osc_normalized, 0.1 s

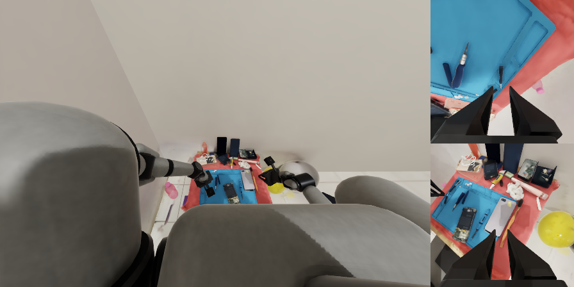R 435 -214 127, 50 43 -75, 48 -86 -17, 21. L 430 137 41, 13 8 -99, -48 88 1, 30. Base. Camera 64 61 771, 71 0 -71, 0 -100 0

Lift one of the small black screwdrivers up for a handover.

[0.000, 0.000, 0.000, 0.000, 0.000, 0.000, 0.53, 0.006, 0.006, -0.015, 0.000, 0.000, 0.000, 0.34, 0.000, 0.000, 0.000]
